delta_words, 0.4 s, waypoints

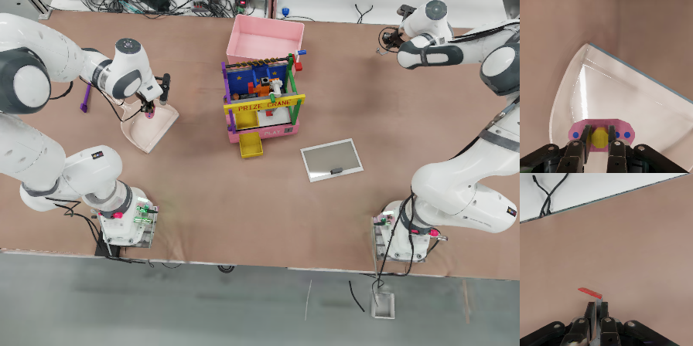R 595 1001 952, 3 90 43, 96 10 -27, 7. L -449 1004 626, -18 98 1, -1 1 -100, 18. Camera 1090, 1 95 32, 100 -1 0

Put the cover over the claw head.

R left 77 up 20 near 121 tipaway 4 ccw 19 tipright 16 close 7 L right 72 up 39 near 10 tipaway 11 cw 22 tipleft 11 close 17
